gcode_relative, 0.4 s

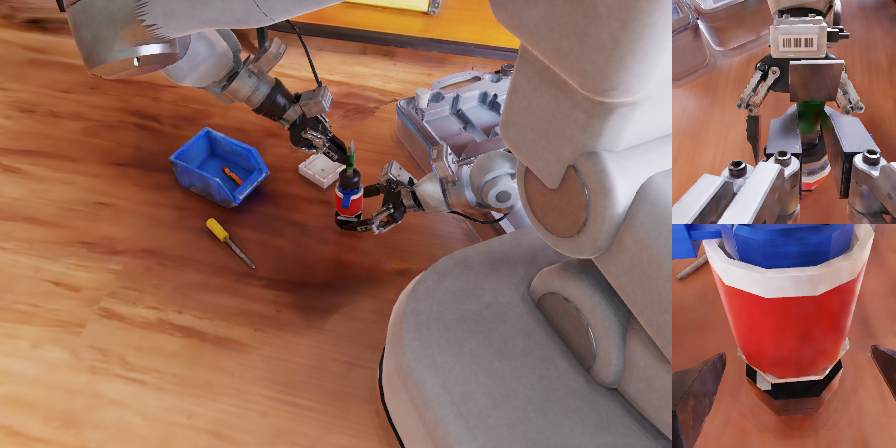R 318 164 58, 51 70 -49, 81 -59 0, 85. L 321 169 196, -43 -63 -64, -83 55 1, 14. Camera -350 484 867, 60 -26 -75, -40 -92 0

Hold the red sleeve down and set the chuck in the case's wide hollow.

T1 G91 G1 X0.0 Y0.0 Z0.0 A0.0 B0.0 C0.0 S85.7
T2 G91 G1 X-0.1 Y0.4 Z6.2 A0.0 B0.0 C0.0 S0.0
